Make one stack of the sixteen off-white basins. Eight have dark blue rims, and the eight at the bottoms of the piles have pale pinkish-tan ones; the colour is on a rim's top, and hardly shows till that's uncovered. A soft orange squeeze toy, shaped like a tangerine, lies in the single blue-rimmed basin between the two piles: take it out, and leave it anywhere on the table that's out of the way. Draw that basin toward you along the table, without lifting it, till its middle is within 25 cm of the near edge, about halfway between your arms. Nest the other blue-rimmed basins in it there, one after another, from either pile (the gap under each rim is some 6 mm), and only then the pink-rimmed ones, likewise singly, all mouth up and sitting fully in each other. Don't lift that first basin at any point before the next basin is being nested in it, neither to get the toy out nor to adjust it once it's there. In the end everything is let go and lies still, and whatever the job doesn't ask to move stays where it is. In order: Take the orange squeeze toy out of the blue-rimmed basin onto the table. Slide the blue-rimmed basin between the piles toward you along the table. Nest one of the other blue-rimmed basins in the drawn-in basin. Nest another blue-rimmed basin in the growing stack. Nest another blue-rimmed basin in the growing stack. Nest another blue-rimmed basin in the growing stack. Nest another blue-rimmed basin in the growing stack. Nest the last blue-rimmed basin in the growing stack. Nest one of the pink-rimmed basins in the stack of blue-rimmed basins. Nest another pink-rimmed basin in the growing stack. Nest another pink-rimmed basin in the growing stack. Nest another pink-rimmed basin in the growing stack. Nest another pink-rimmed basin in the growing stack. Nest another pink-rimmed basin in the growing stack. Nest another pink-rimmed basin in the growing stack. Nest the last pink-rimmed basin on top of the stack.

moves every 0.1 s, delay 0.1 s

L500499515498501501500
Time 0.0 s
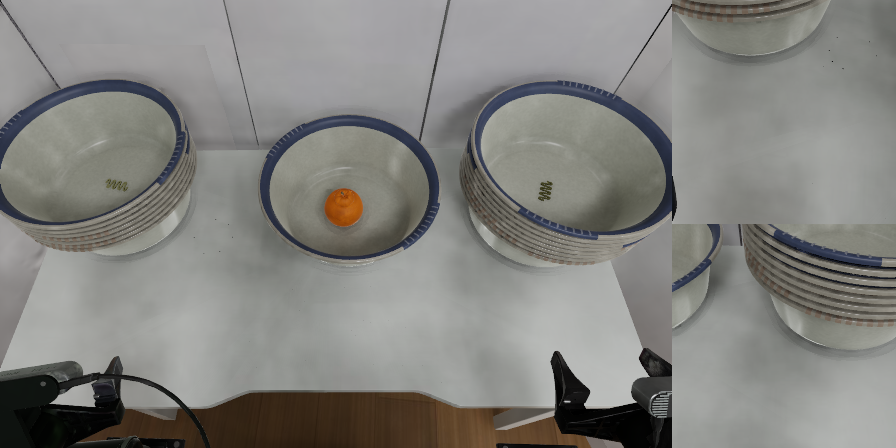C559 R576629281499544590600498502100 L417637278486559579599500517100

L499498530496501502500
L499498535497502502500
L502497540497504503500
L505497542497507502500
L506497546496509502500
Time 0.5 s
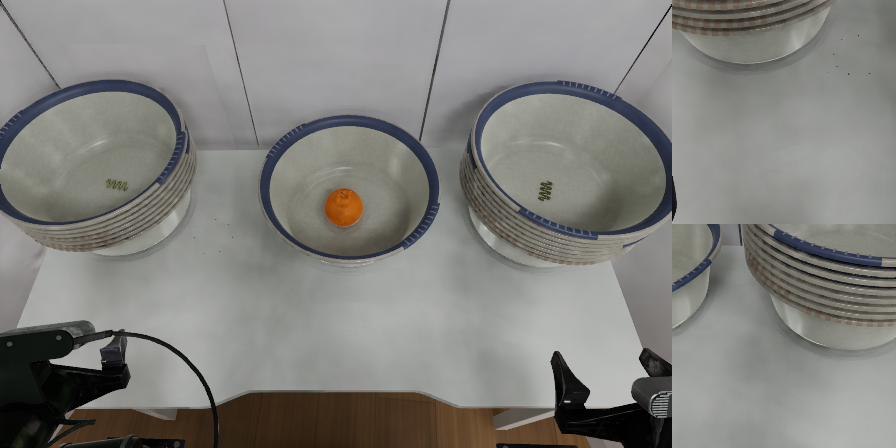C559 R576629281499544590600498502100 L416637288485563576599505514100

L506496536498507501500
L509494536499508501500
L511493539499509502500
L513493545498511502500
L509493536499508502500
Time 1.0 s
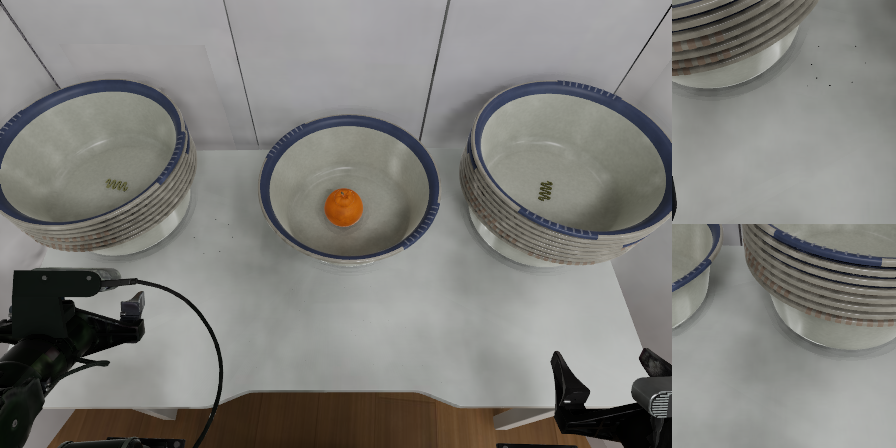C559 R576629281499544590600498502100 L419637304493568573600508502100

L512493535499509503500
L515494538498509502500
L518494543498510502500
L514495534499508502500
L516496533499509502500
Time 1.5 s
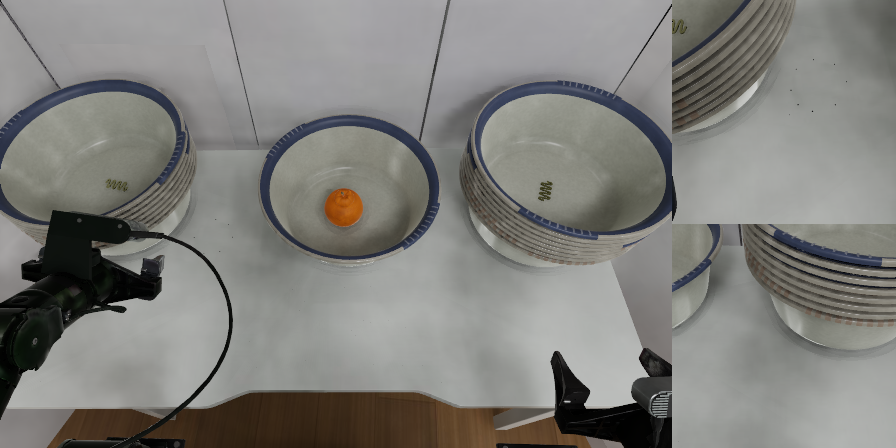C559 R576629281499544590600498502100 L423636318499572570599512489100

L520498535498510503500
L524498540497511503500
L520498531498508501500
L521501530498509502500
L526501532498510502500
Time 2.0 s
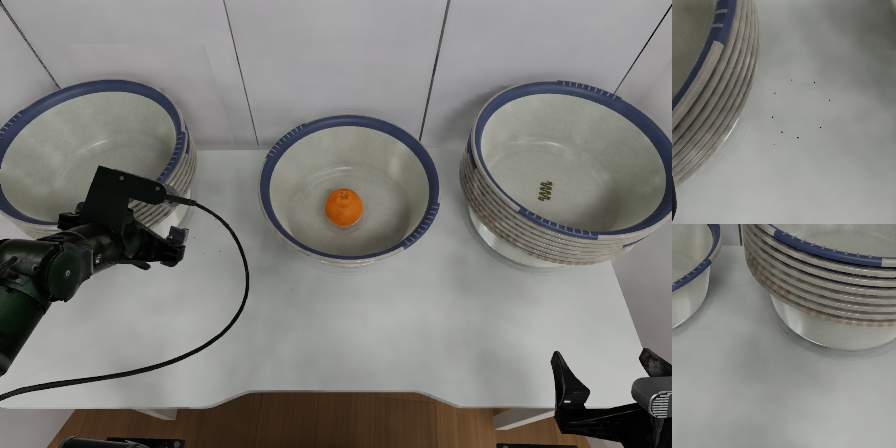C559 R576629281499544590600498502100 L430637331504576565596516475100

L531502536498511503500
L525502528498509502500
L525504526498509502500
L528506527497510503500
L534509529496511503500
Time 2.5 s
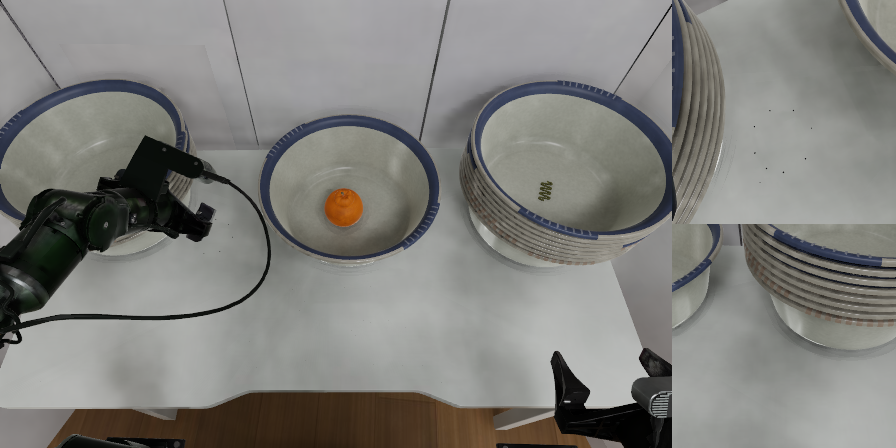C559 R576629281499544590600498502100 L439639344509579560591518462100

L528507522497508502500
L528510519496509502500
L531512519496510503500
L536514522495511504500
L530512516496508502500
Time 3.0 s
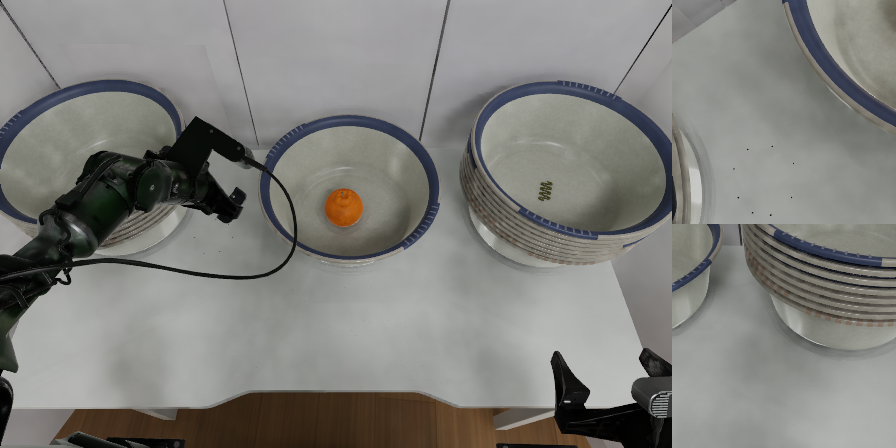C559 R576629281499544590600498502100 L450643354513582555584520449100

L530513514496508502500
L532516514496510503500
L538518516495511504500
L531515511495509503500
L532516509495508503500
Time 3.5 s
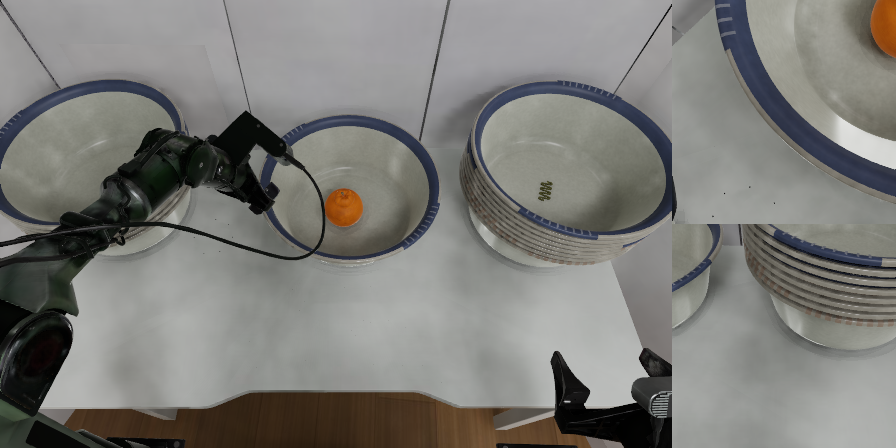C559 R576629281499544590600498502100 L464650362516586548574521436100

L534517509495509503500
L539519510495510503500
L531516507496508503500
L532516506496508503500
L535517506496509503500
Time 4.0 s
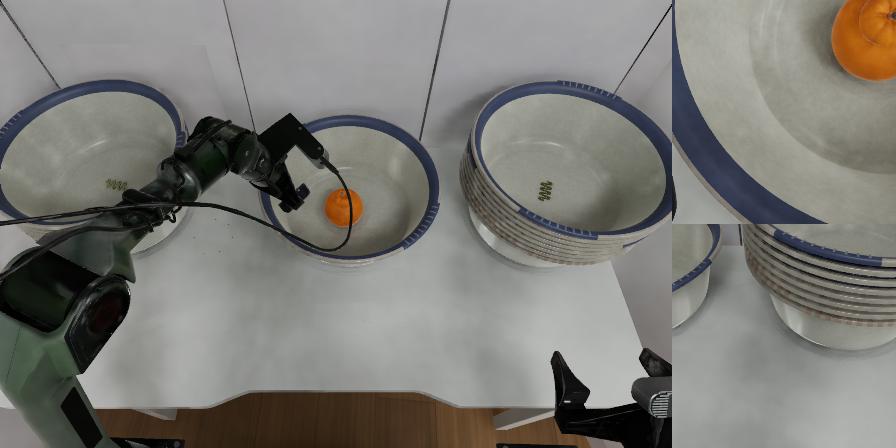C559 R576629281499544590600498502100 L475656366517589542566521428100

L539518506495510503500
L532516503496509503500
L528513501496507502500
L525511500496506502500
L524510500497505501500
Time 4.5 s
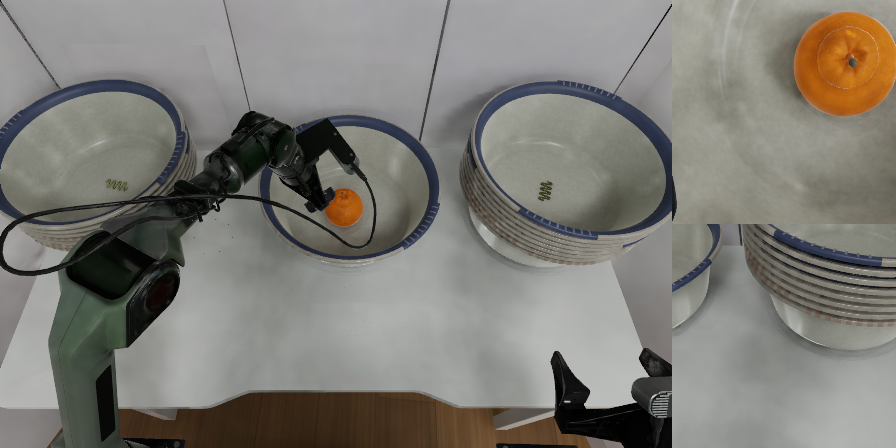C559 R576629281499544590600498502100 L487663370517592536556521420100

L522509499497505501500
L519508498497504501500
L515506498497504500500
L514505497498503500500
L513504497498503500500
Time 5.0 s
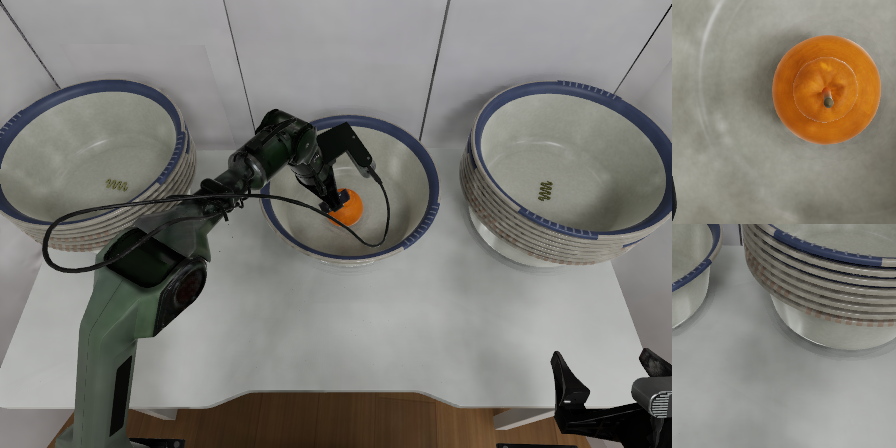C559 R576629281499544590600498502100 L493666371517593533551520417100

L513504497498502500500
L513505497498502500500
L511504497
L508502497
L506501497
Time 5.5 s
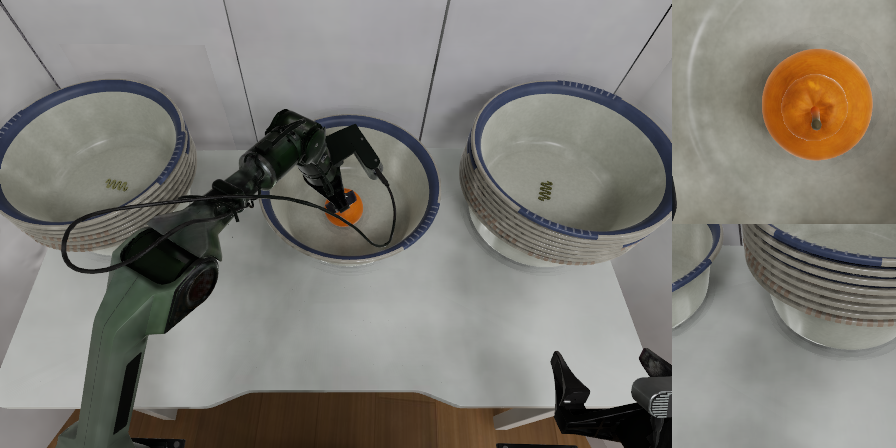C559 R576629281499544590600498502100 L496667371517593531549520415100

L505500496
L505501496
L505501496
L504501497
L503500498
